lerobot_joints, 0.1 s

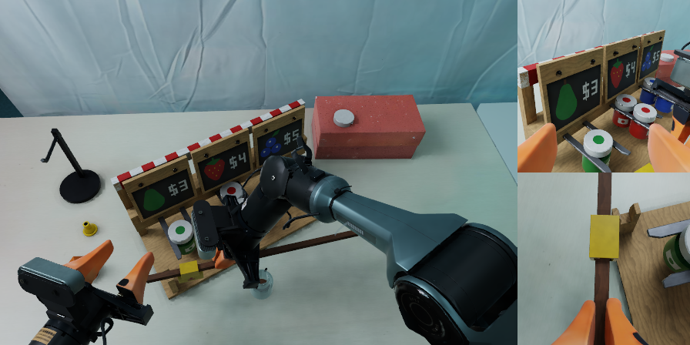R joints 33 109 -73 37 56 -88, 263 7 122, -14 48 -87, 98 21 -4, 10. L joints -68 58 -9 -60 -49 32, 233 135 223, 90 -39 -18, -38 -92 10, 64. Camera -13 -46 746, 59 -3 -80, -5 -100 0
{"right_j1.pos": 32.5, "right_j2.pos": 108.8, "right_j3.pos": -72.6, "right_j4.pos": 37.3, "right_j5.pos": 55.7, "right_j6.pos": -88.3, "right_grip.pos": 10, "left_j1.pos": -67.8, "left_j2.pos": 58.5, "left_j3.pos": -9.3, "left_j4.pos": -60.0, "left_j5.pos": -49.4, "left_j6.pos": 31.7, "left_grip.pos": 64}

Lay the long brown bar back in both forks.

{"right_j1.pos": 30.7, "right_j2.pos": 112.7, "right_j3.pos": -75.8, "right_j4.pos": 35.0, "right_j5.pos": 58.2, "right_j6.pos": -101.3, "right_grip.pos": 0, "left_j1.pos": -67.9, "left_j2.pos": 58.9, "left_j3.pos": -9.4, "left_j4.pos": -60.2, "left_j5.pos": -49.3, "left_j6.pos": 31.9, "left_grip.pos": 65}
